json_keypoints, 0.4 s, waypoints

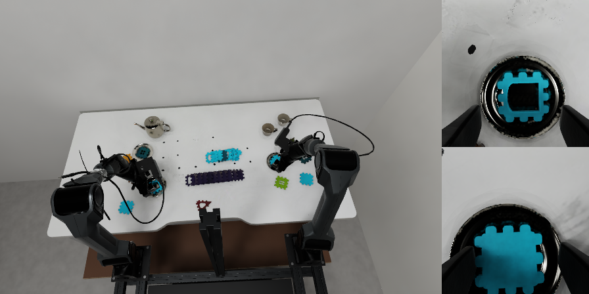R 365 -279 21, 29 33 -90, 78 -63 2, 68. L 284 256 57, 12 -27 -96, -92 -39 -1, 67. Camera -161 -19 1024, 52 -1 -86, -7 -100 -2
{"right": {"points": [330.1, -318.7, 128.7, 330.8, -251.8, 19.8, 399.0, -307.1, 21.7]}, "left": {"points": [269.5, 288.0, 172.1, 243.9, 239.0, 56.9, 324.4, 272.8, 57.8]}}

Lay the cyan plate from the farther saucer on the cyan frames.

{"right": {"points": [328.7, -318.8, 126.5, 326.2, -251.8, 17.8, 394.7, -306.3, 17.9]}, "left": {"points": [266.7, 285.6, 170.3, 239.8, 237.0, 55.3, 320.7, 270.5, 55.6]}}
